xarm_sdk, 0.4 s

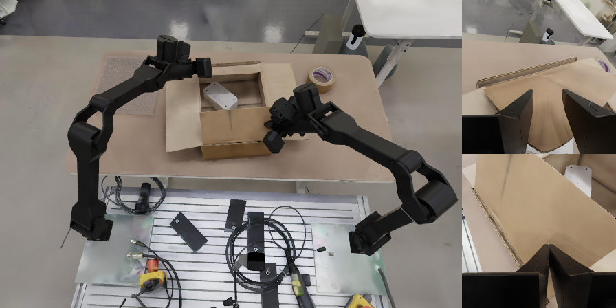R 320 -107 167, 36 65 -67, 88 -48 0, 0. L 550 113 170, 64 -59 -49, -38 -80 47, 28. Camera -152 -21 904, 44 3 -90, 5 -100 -1
right.set_servo_cartesian([320.1, -107.4, 166.5, 179.7, -48.1, 61.6])
right.set_gripper_position(0)
left.set_servo_cartesian([549.9, 113.4, 169.9, 136.6, -47.3, 9.2])
left.set_gripper_position(281)

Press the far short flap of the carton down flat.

right.set_servo_cartesian([342.2, -103.1, 153.7, 179.8, -45.4, 63.1])
right.set_gripper_position(4)
left.set_servo_cartesian([541.5, 113.6, 151.1, 148.4, -48.4, -3.1])
left.set_gripper_position(190)
